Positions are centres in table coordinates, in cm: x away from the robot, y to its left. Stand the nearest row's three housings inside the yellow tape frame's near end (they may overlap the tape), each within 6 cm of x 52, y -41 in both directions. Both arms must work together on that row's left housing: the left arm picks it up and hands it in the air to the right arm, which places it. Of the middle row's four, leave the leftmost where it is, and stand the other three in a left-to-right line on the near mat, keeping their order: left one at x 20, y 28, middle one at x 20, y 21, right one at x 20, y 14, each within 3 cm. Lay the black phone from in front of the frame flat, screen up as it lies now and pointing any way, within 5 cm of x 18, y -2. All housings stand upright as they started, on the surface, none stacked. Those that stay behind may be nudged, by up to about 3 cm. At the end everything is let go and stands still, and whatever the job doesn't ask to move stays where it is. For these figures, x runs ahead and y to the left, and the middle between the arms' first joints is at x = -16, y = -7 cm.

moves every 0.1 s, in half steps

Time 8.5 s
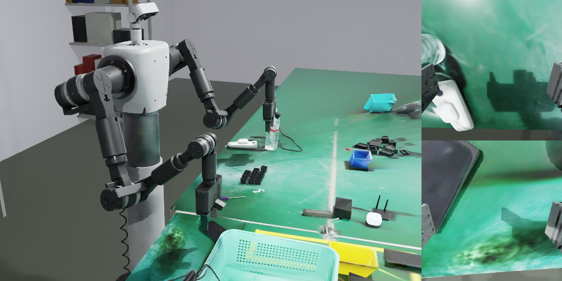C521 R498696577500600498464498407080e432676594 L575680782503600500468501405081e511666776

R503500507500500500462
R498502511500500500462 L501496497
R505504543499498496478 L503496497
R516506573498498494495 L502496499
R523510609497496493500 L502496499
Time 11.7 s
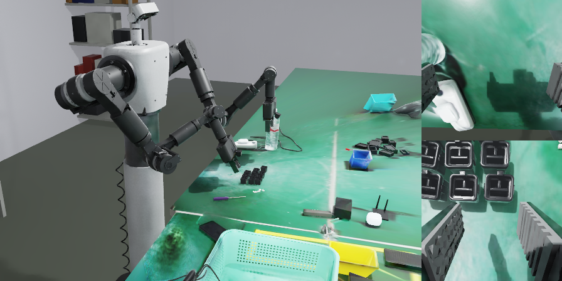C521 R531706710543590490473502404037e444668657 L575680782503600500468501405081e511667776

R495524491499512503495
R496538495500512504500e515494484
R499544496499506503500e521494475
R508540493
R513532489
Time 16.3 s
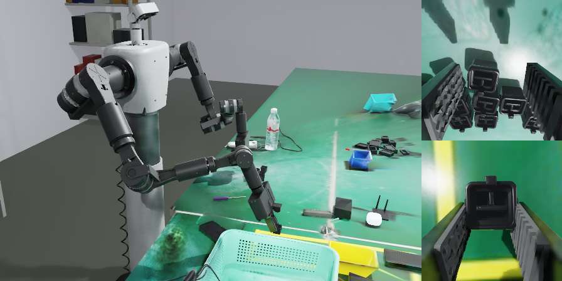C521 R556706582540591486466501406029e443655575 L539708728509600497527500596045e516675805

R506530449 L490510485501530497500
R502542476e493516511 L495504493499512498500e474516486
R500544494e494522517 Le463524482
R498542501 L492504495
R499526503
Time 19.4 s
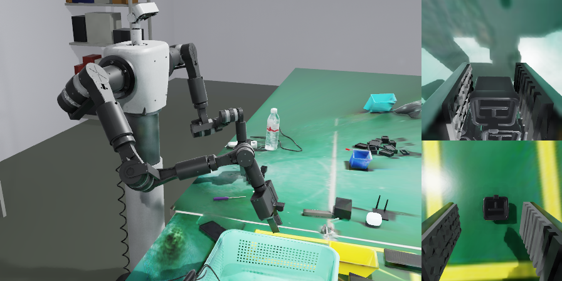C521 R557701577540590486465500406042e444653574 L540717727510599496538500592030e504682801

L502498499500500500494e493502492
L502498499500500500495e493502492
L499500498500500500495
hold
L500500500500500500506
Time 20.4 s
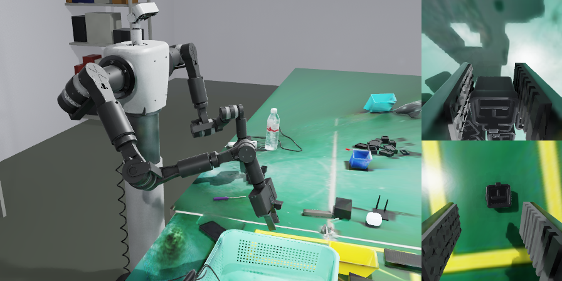C521 R554700582533593485459500409042e448652577 L540712727509600497538499592029e504681799

R484466613514518525500 L501444491
R481462631515522529500 L500458487500502500500
R481458644519522529500 L490470463500516500500
R479458644521522528500 L483474438499526498500
R478458643521522528500 L473468412499536498500
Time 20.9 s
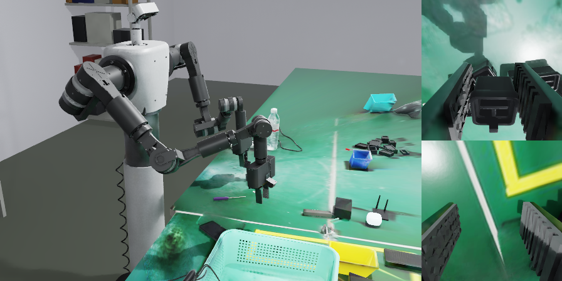C521 R546691615504600497440500420042e464646596 L538702718509600496550499587029e508676789

R478460643523524528500e551478603 L465462389498546501500
R478460643525524527500e542482602 L463456379498550501500
R474460648529524526500 L463454379499550498500
R475460644528524524500 L470460398499540498500
R474462642530524523500 L475468415499532498500
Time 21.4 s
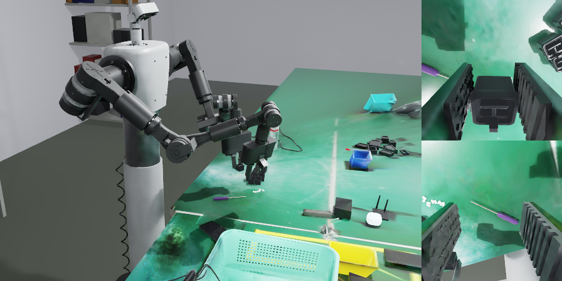C521 R541682646484597518424500435042e473641617 L530694692506600492579500561029e513665771

R475470633529522519500 L485480448499520498500
R473478623525518516500 L492488473500510500500e514478486
R477502592518512513500 L497494491e515486499
R481520565511506507500 L504496499
R484530538505502502500e486522503
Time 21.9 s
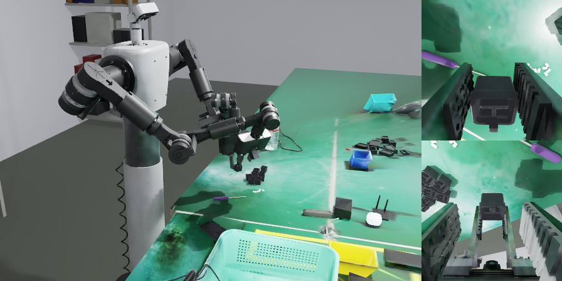C521 R535679673476589539415500447042e473644632 L527691685505600491585500553029e515660766

R487534522e486520490
R492526507
R495514504
R497506503
hold
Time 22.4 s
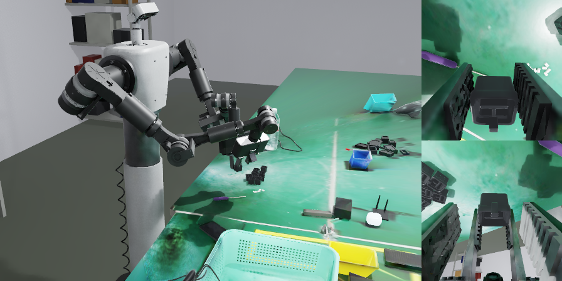C521 R533684677475588540415500447042e471647631 L527691685505600491585500553029e515660766

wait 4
R500502500
R497510503
R494516507500502500500
R492524507e490514485
R490528508500502500500e489514483
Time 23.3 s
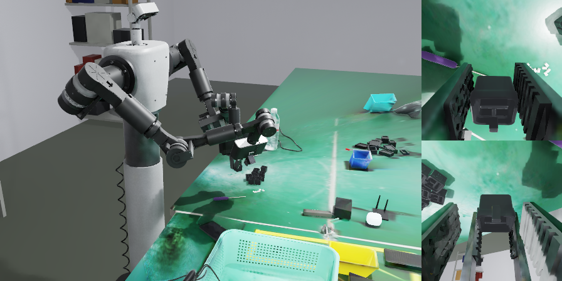C521 R532687679476588541414501448042e469649631 L527691685505600491585500553029e515660766

R490526502
R491522505501502502500
R495512504
R498506501
R500504500500500500481e501498485
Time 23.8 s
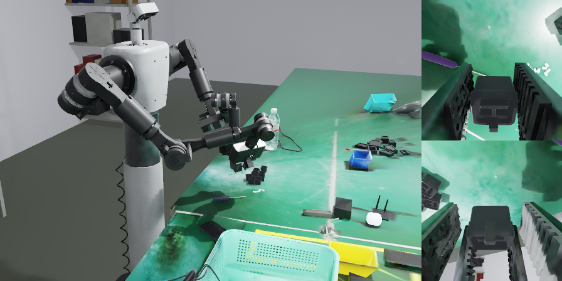C521 R530691680476588541414500449037e468651630 L527691685505600491585500553029e515660766

R498502501500500500481e502498482
R500502496497500499492
hold
hold
hold
R499500498500500500506
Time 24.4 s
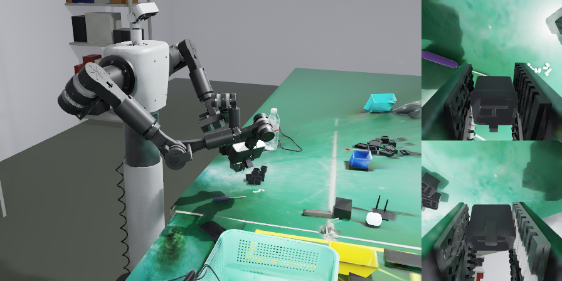C521 R530691680476588541414500449029e468651628 L527691685505600491585501553029e515660766

L500500500500500500514
L500500500500500500514
L500500500500500500506
hold
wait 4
R502500499 L495498508
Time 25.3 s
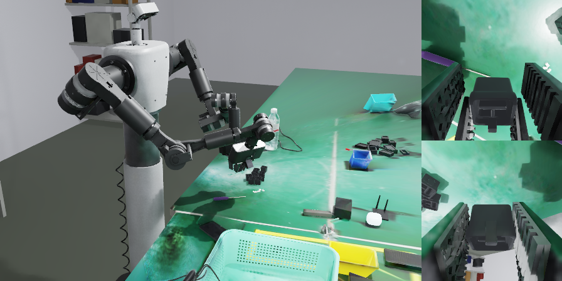C521 R530691679476588541414500449029e468651627 L527691685505600491585500553043e515660767

R504500494 L489494517
R509502479500502500500 L486492525
R515502467500504500500e507488467 L484492532
R520506439500514500500e499498451 L494498541503494501500
R522512411498524501500 L507504548503490503500
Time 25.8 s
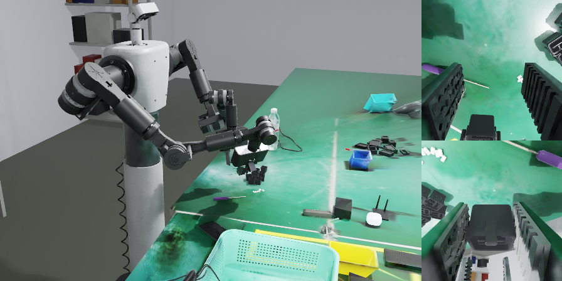C521 R534692670479588542411500455029e468650621 L525689693505600493584500555043e515663771

R522518387500534500500 L526510563507484506500
R520522375500542500500 L540514579512478508500
R518526365498546501500 L547516587512476510500
R517526363500546500500 L548516589512476510500
R517526361500546500500 L549518591512474510500
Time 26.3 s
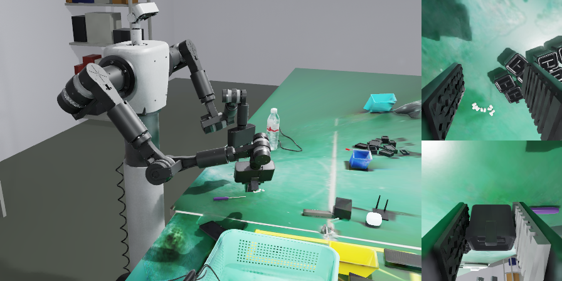C521 R539697638497588547400500492029e460657605 L535693714497600503571500570043e518666781

R517526361498548501500 L549518591511474511500
R517524363500548500500e471518462 L549516593509474512500e523504562
R517524363500546500500e475514469 L549516593511474513500e525500561
R518526370501546502500 L550516594511474513500
R518522372500544500500 L549516593509474514500
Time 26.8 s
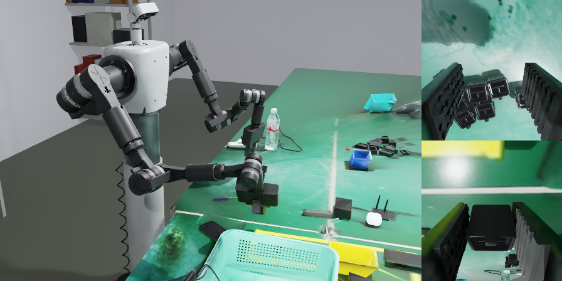C521 R545703604517588544406501534029e453660595 L547697737484598510553500585043e522667795

R511528393500536500500 L549516593509474514500
R507532416500528500500 L549516591507474512500
R504540454501516502500 L541512576506478511500
R501546480501508502500 L535510564506482511500
R500544494 L521506539502490506500
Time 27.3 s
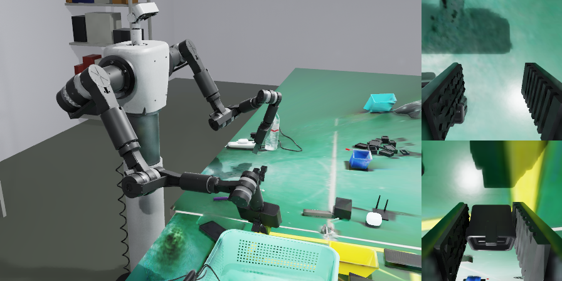C521 R547712589524588540414500551029e450661590 L557700757471595511536500593043e525667805

R497540499 L511502519501494502500
R498526501 L503502507
R498514501
R500506500500500500514
R500504500500500500514
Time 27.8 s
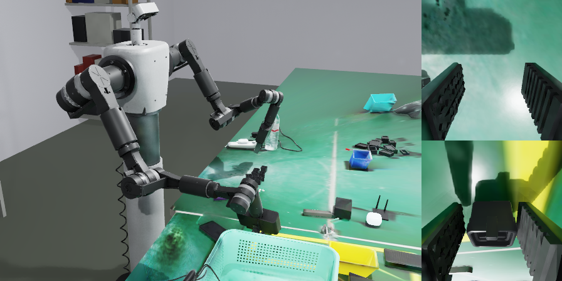C521 R547717588524588540414500551040e450662591 L558700758471595511535499594043e525667807

R500502500500500500506
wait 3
R500490500
R500482500
R502458499
R502438499
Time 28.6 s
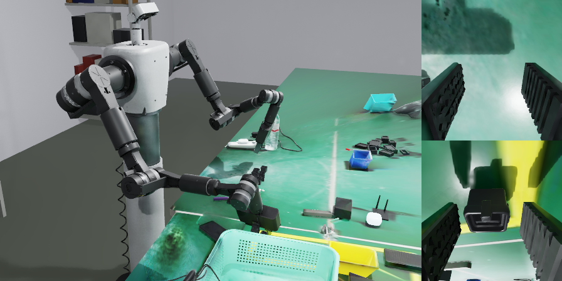C521 R546714589523588541414499551043e450661590 L558700758471595511535499594043e525667807

R503446503499498498500
R501462508497496499500
R499482537493484503500
R496496563487472505500
R493500596479460506500
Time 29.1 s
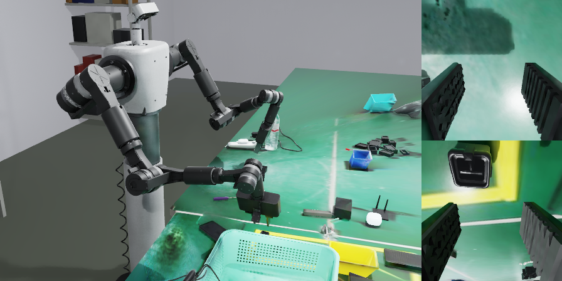C521 R545706598515592536408500538043e453659593 L558700758471595511535499594043e525667807

R491500619474450505500
R492498633474446503500
R493498635473446502500e529496572
R492498638471444498500e525498578
R491498642473444495500
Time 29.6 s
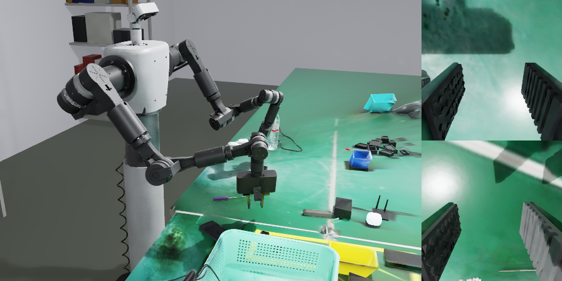C521 R542707630501599515401502490043e459658608 L558700758471595511535499594043e525667807

R492498639473444491500
R492498638474442488500
R490500638476442488500
R490500638475444486500
R490498638478444481500
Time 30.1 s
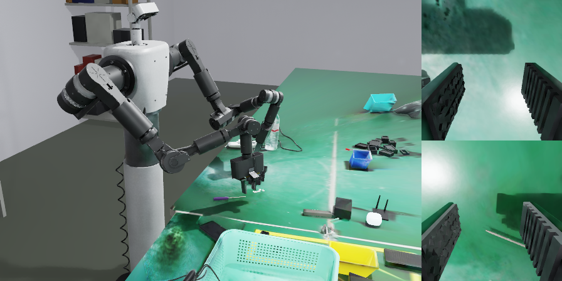C521 R540708661508600494416504445043e462657623 L558700758471595511535499594043e525667807

R490498640480444480500
R490500638483444478500
R488500641485442476500
R486500635486444475500
R486500635488444474500
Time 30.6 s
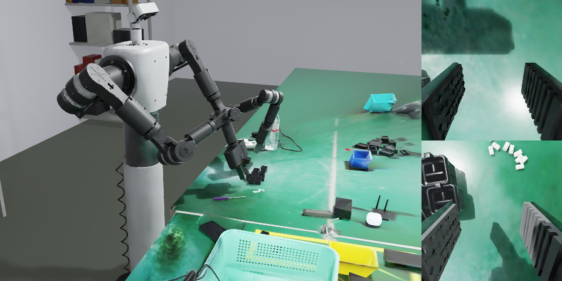C521 R538707699537592491461506408043e461657637 L558700758471595511535499594043e525667807

R489500613493454477500
R490500593496462482500
R492502554498478490500
R495500527500490494500
R497500510
